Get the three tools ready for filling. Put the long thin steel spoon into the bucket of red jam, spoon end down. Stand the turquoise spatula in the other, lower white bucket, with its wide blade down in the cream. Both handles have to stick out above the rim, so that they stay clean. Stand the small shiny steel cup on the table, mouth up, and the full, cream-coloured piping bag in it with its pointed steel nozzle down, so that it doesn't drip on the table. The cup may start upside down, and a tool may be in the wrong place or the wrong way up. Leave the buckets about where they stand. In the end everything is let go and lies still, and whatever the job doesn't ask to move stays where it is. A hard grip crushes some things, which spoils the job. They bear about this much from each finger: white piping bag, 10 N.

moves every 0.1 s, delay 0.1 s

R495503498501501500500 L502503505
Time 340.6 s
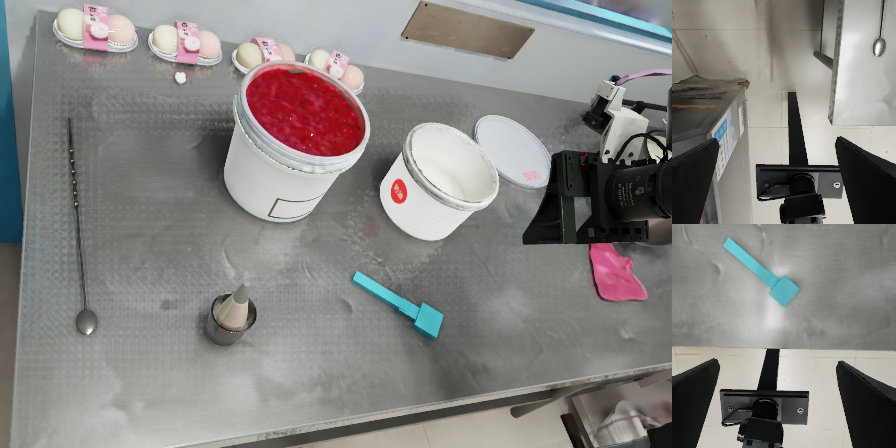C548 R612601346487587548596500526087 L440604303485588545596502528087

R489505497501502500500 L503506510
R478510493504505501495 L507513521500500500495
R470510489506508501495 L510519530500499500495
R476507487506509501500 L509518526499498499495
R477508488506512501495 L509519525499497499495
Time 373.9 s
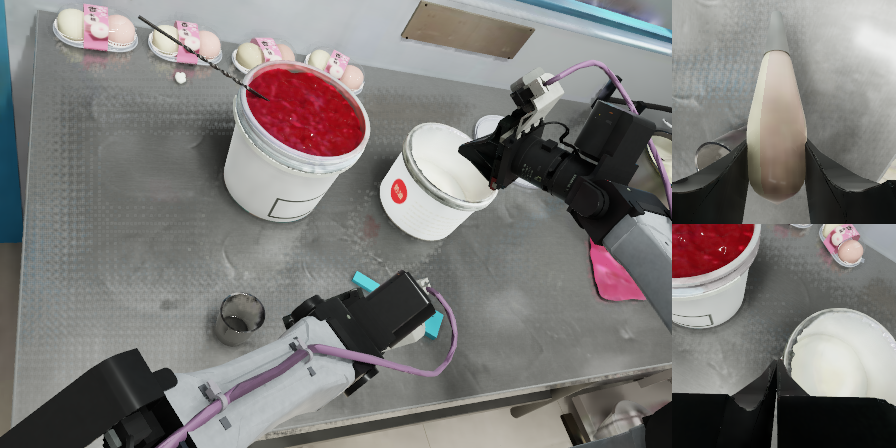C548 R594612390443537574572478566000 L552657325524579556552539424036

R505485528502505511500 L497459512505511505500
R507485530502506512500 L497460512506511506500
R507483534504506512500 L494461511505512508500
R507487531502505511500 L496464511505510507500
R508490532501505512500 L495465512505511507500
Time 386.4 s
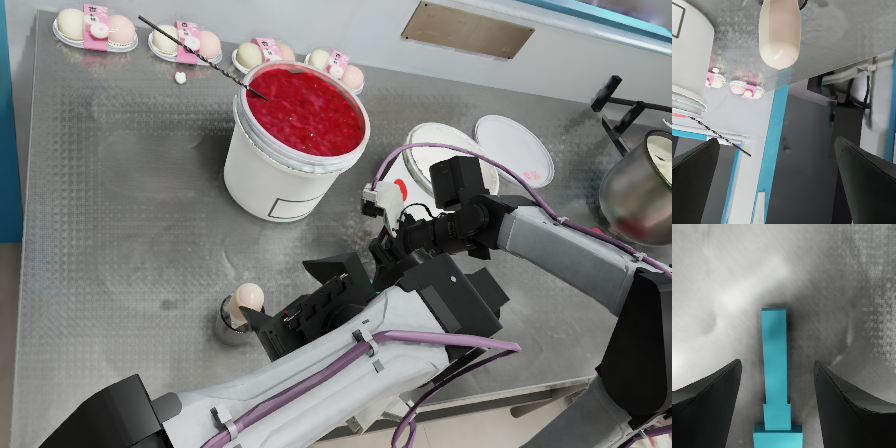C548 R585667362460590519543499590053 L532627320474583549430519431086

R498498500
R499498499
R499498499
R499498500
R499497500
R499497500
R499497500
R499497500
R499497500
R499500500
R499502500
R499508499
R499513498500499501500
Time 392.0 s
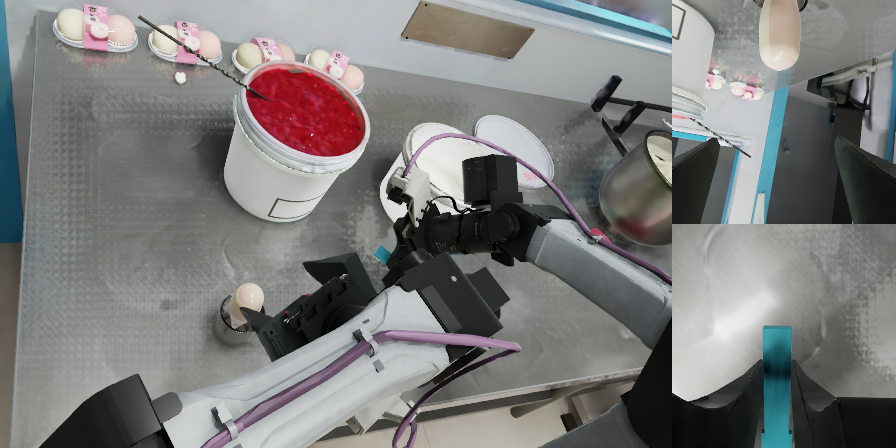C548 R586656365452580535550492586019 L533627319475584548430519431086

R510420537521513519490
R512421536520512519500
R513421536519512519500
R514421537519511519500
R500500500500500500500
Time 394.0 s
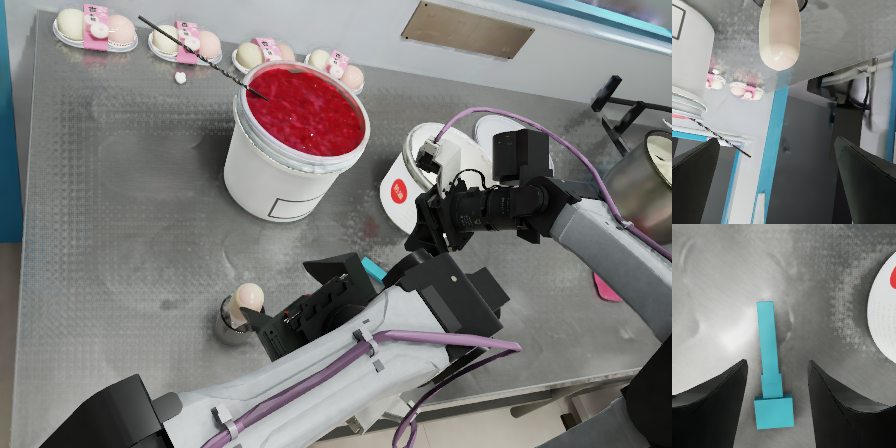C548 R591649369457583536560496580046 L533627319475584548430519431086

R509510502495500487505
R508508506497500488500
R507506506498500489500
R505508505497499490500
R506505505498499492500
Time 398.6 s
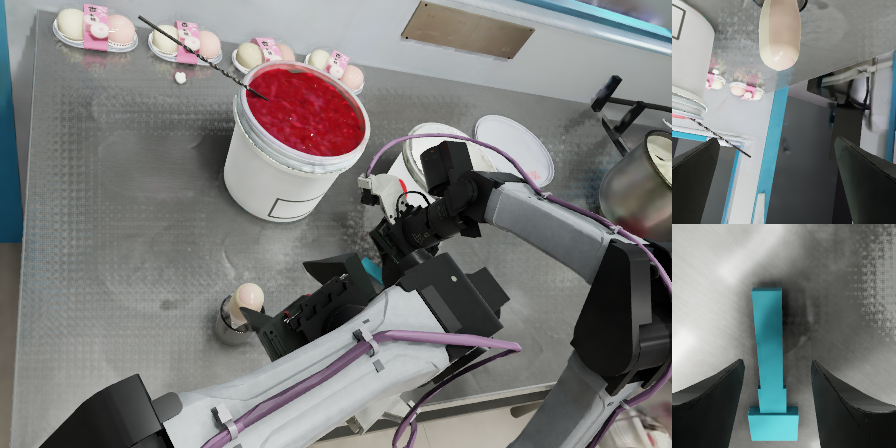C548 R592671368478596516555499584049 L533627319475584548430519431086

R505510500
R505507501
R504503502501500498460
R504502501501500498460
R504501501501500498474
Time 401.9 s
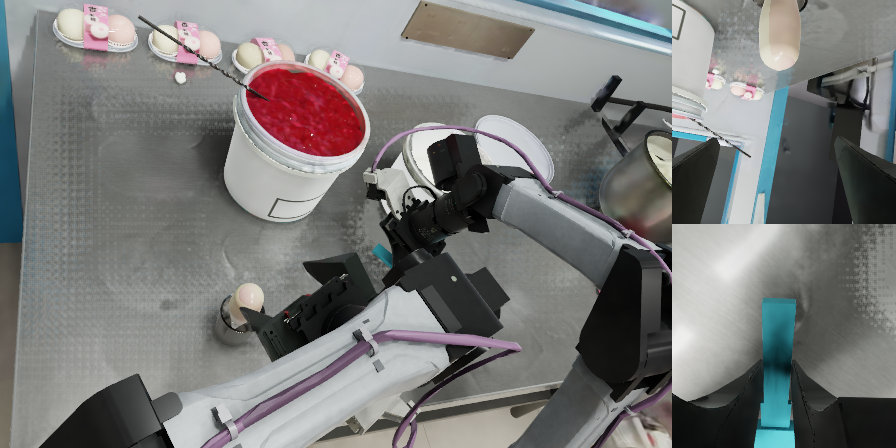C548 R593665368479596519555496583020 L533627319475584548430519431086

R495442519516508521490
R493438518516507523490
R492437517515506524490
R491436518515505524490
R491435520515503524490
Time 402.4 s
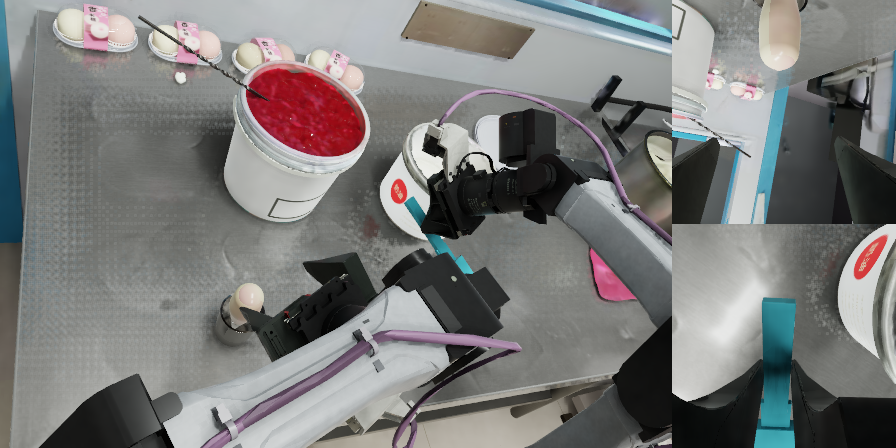C548 R595642376462582542564490576020 L533627319475584548430519431087

R492434523515502525490
R493434526516500525490
R495436531515499524490
R496438534514497524490
R497446542513494524490
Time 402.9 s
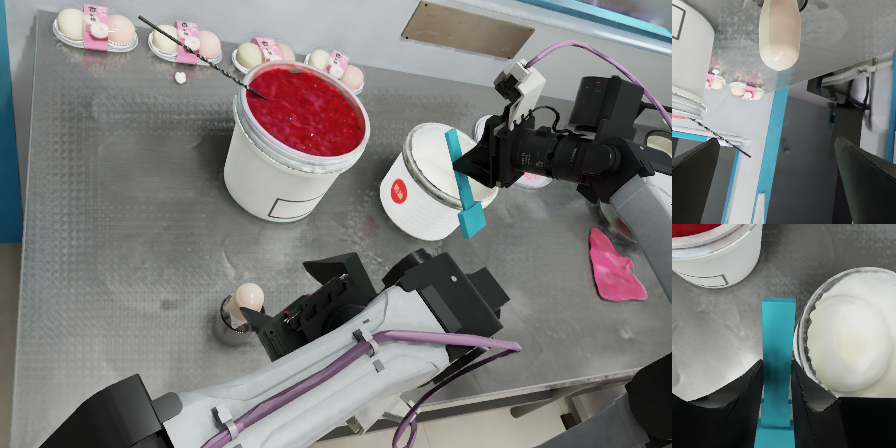C548 R596614388446556563570488571020 L533627319475584548430519431087

R499462548509492523490
R499483546504491521490
R499493542502491519490
R500496538502491517490
R498499524500492513490
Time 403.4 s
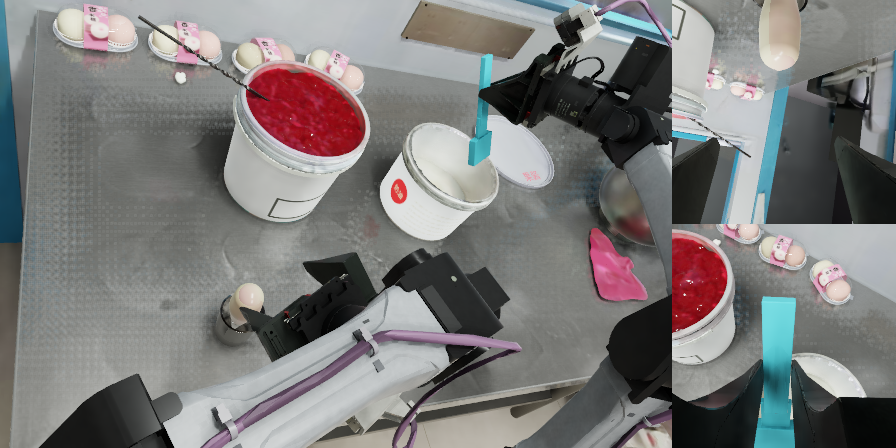C548 R598597409433529568569489572020 L533627319475584548430519431087

R499508524500492513490
R500514530501491513490
R502519532500491513490
R502537527496492512490
R500544522496492511490
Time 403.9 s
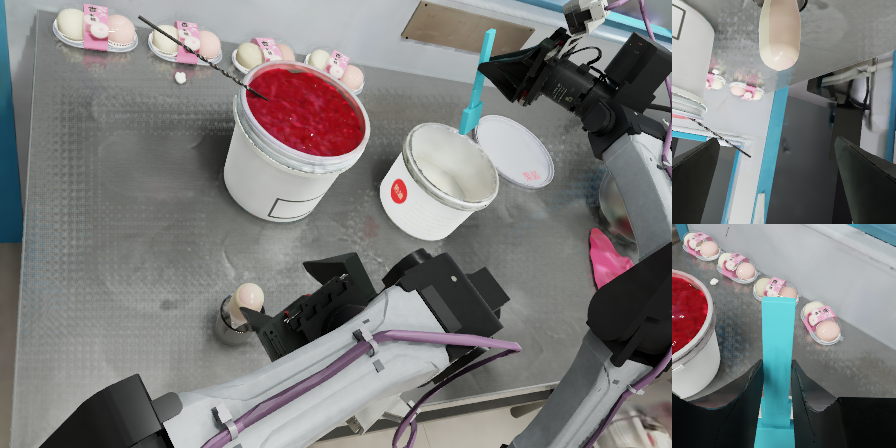C548 R600597422425514565564490576020 L533627319475584548430519431087

R498539512495493509490
R497553505491494507490
R497563504490496505490
R497568504490497504490
R497567503489498504490
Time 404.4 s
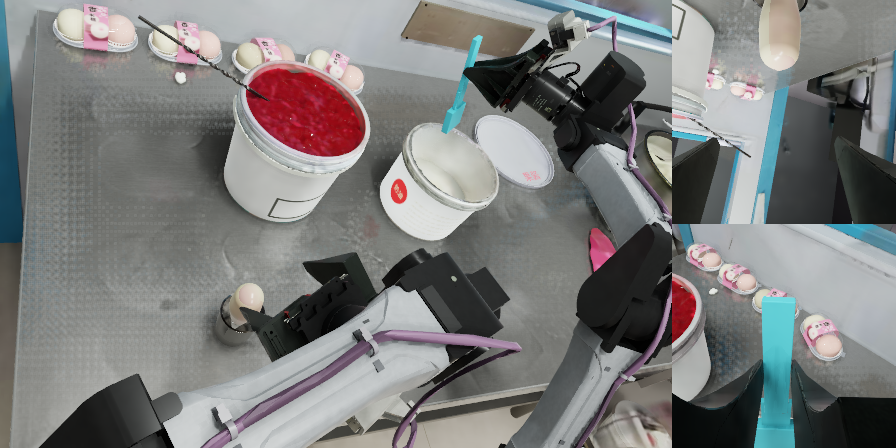C548 R599605427422506562561489578020 L533627319475584548430519431087

R496560501490498503490
R496552500491498503490
R496546500492498503490
R497543500492498503490
R497542500492498503490
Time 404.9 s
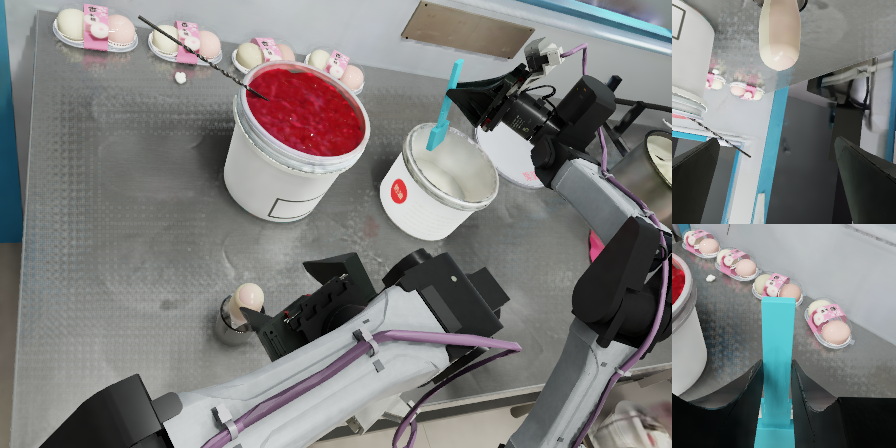C548 R599617428422506562561491579020 L533627319475584548430519431087

R497541499492498502490
R497538498492498502490
R497537498493498502490
R497537499493498502490
R497539499493498502490
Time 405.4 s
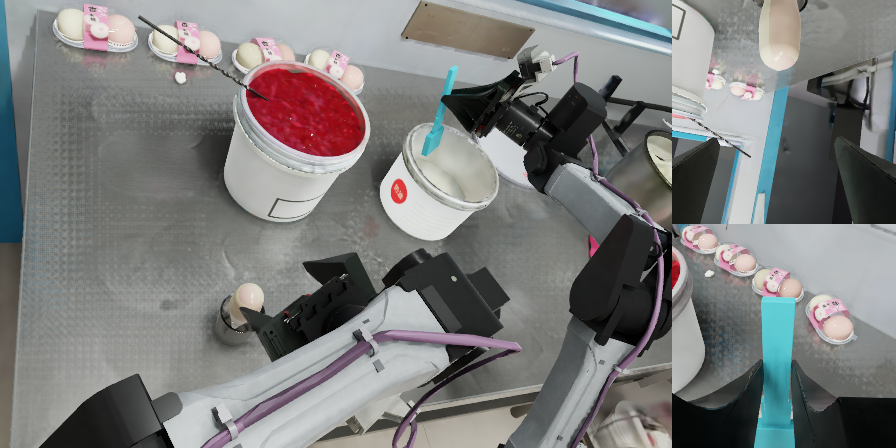C548 R599620428422506562561492579020 L533627319475584548430519431087

R497537498492498502490
R497534498492498502490
R497530497493498502490
R497530497493498502490
R497530497493498502490
R497530497493498502490
R497530497493498502490
R497530497493498502490
R497530497493498502490
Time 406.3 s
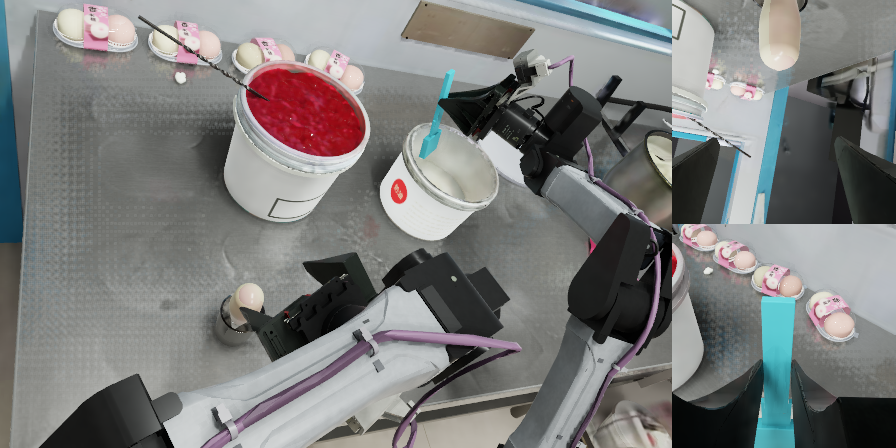C548 R599623429422506562561492579020 L533627319475584548430519431087

R497526497493498502490
R497515498496499502490
R498503498
R498498499
R498499499
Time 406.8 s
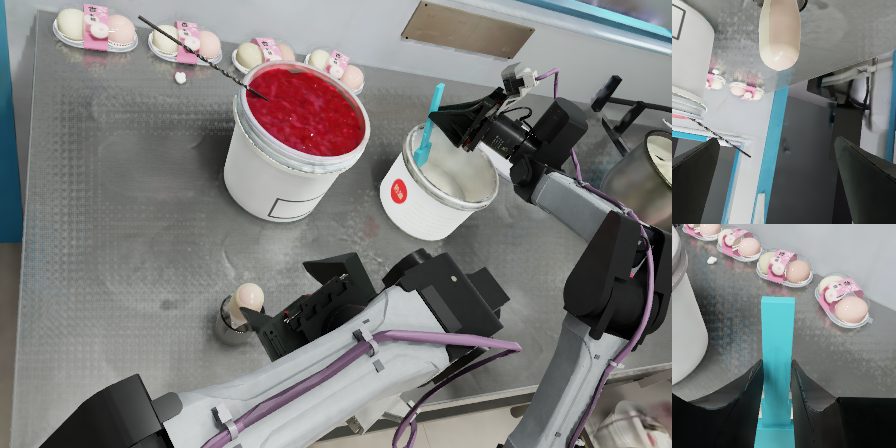C548 R599630428421509561561498579020 L533627319475584548430519431087

R498498499
R498498499
R498498499
R498498499
R498498499
R498498499
R499499499
R499499499
R499499499
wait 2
R499501499
R499503500
R498508500
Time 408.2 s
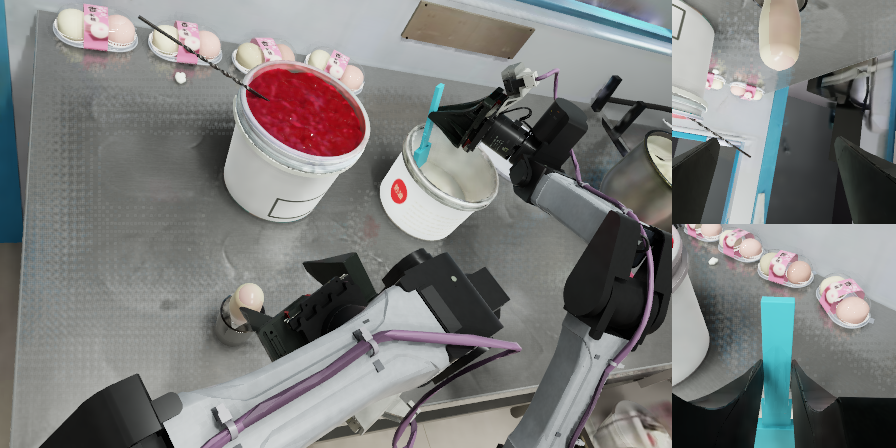C548 R599630428421508561561498579020 L533627319475584548430519431087

R498513501
R498516501
R498516501
R499512501498500500534
R500507501498500500534
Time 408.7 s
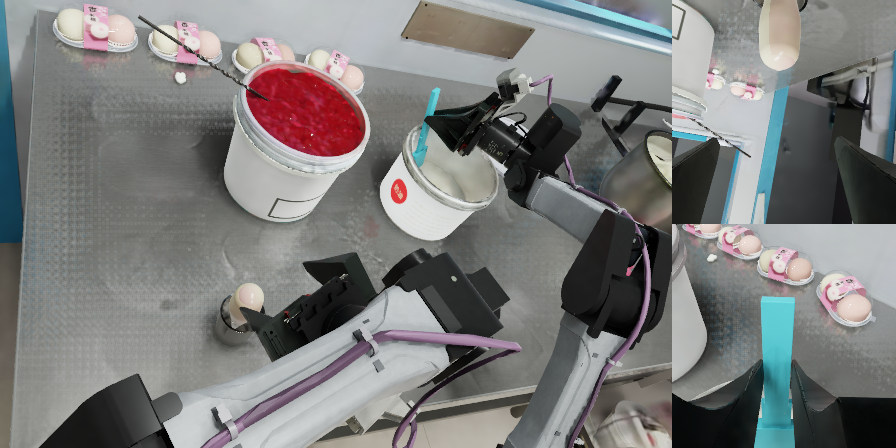C548 R598633428421508561561498580022 L533627319475584548430519431087

R500505501499500500526
R500504501
R503503499
R506502496
R514498491
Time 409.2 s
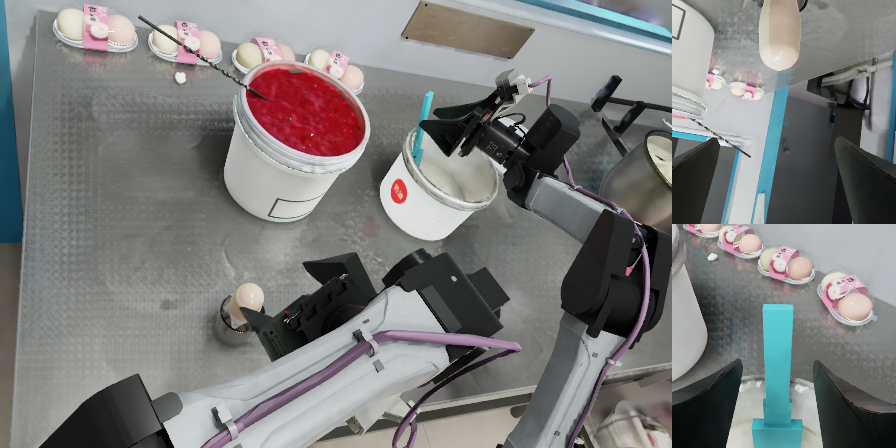C548 R598634428421508560560498580052 L533627319475584548430519431087

R521493485
R529479481
R535463479503501499500
R532449480505500498500
R525445481507499497500
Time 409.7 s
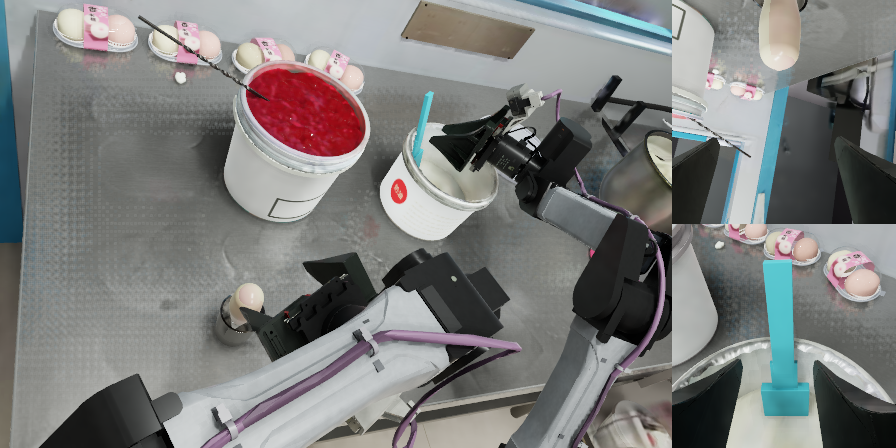C548 R605635422420511560560505580052 L533627319475584548430519431087

R517453486507499497500
R512459492508499497500
R509466496508500497500
R508469499508500497500
R507470499508501498500
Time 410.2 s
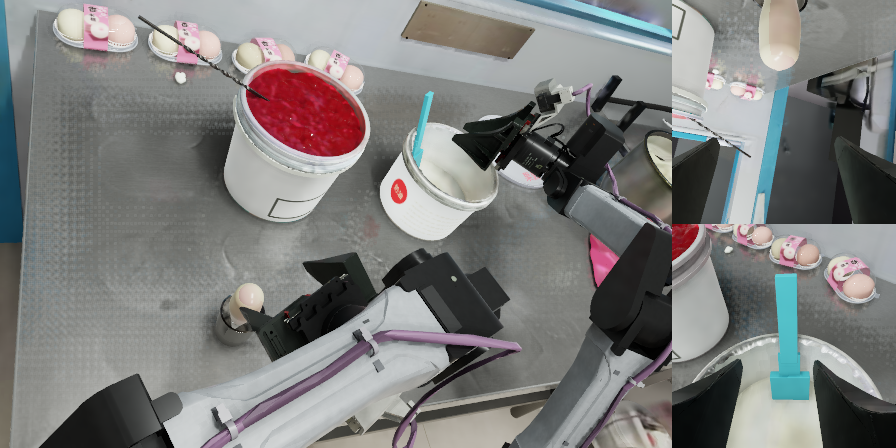C548 R609628418420511558559505580052 L533627319475584548430519431087

R508470500508501498500
R508471500508501498500
R508471499507501498500
R508471499507501498500
R507472500507501498500
R507471500507501498500
R507471500507501498500
R507471500507501498500
R508471500507501498500
R508471500507501498500
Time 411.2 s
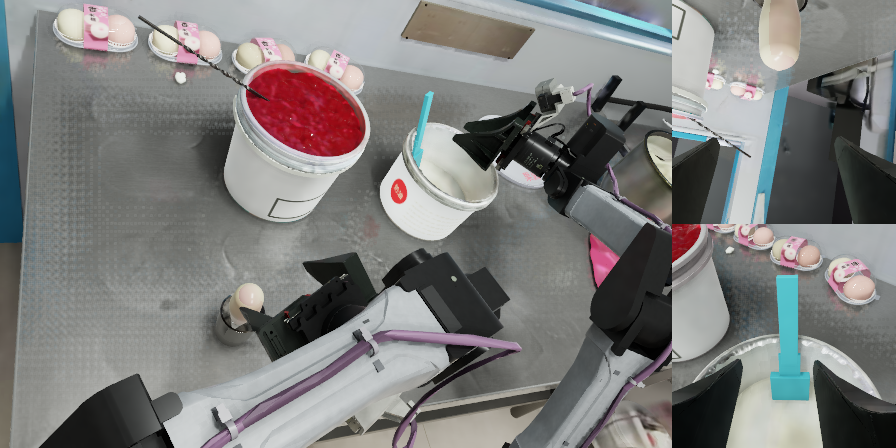C548 R610627418419511558559504581052 L533627319475584548430519431087

R506475499506501498500
R504479499505501498500
R504482500505501498500
R504482500505501498500
R504483500505501498500
R504482500505501498500
R504482500505501498500
R504482500505501498500
R504482500505501498500
R504482500505501498500
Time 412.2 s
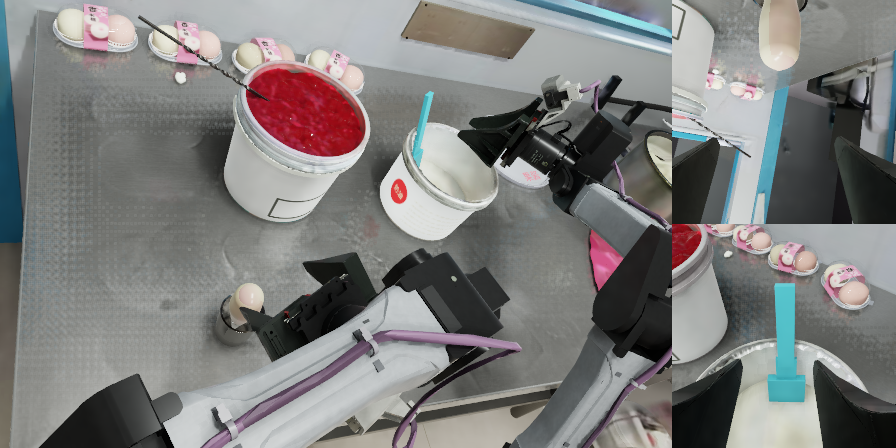C548 R610625418420510559559502581052 L533627319475584548430519431087

R504484500504501498500
R504490500
R503496501
R501501501
R501502501
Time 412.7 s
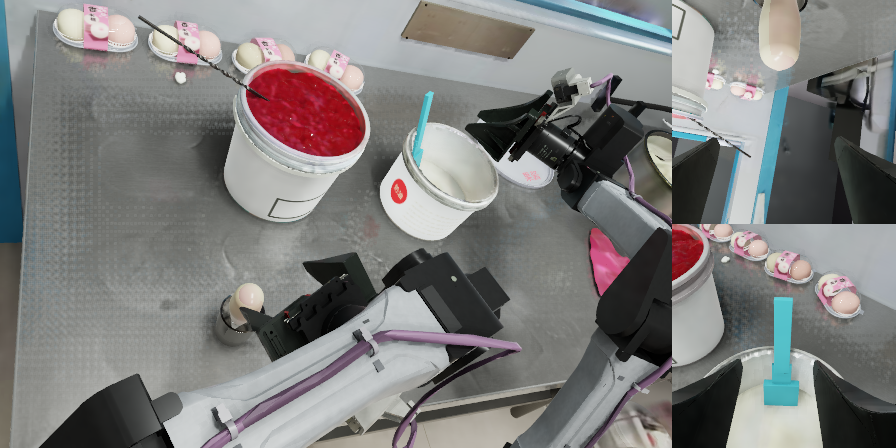C548 R611620418420509559559498580052 L533627319475584548430519431087

R501502501
R501502501
R501502501
R501502501
R501502501
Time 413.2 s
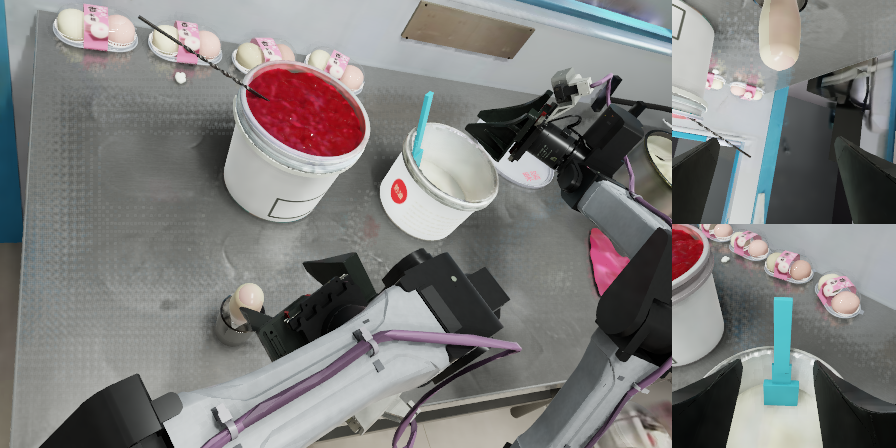C548 R611620418420509559559498580052 L533627319475584548430519431087

R501502501
R501502501
R501501501
R501502501
R501501501
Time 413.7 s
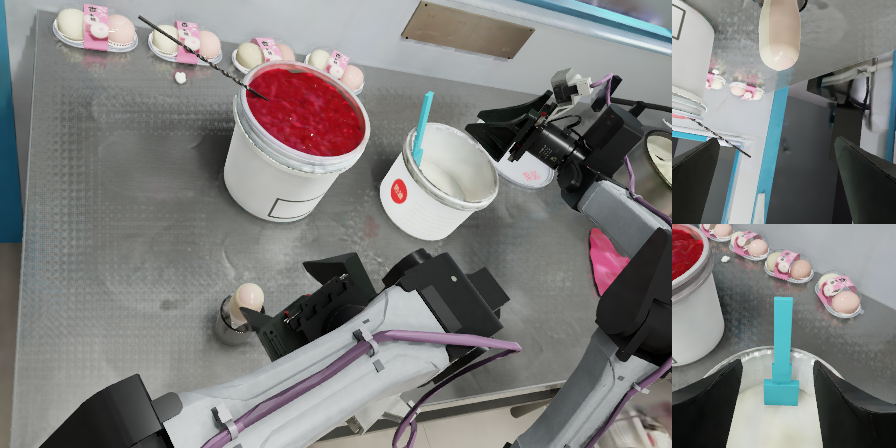C548 R611620418420509559559498581052 L533627319475584548430519431087

R501501501
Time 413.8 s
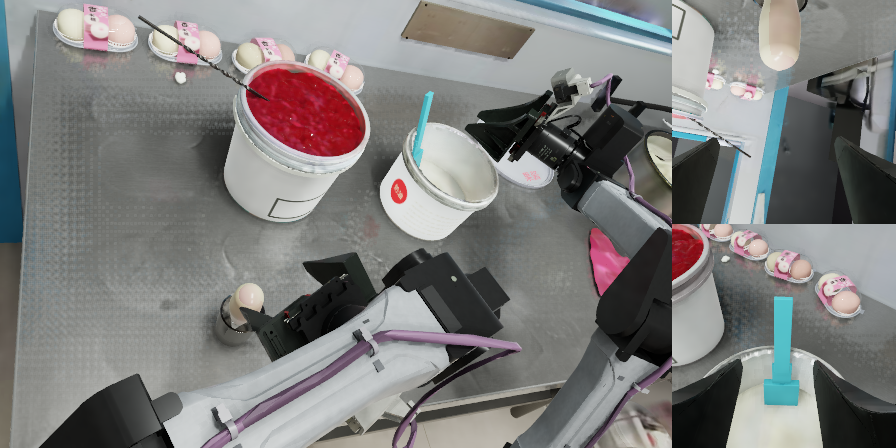C548 R611620418420509559559498581052 L533627319475584548430519431087

done
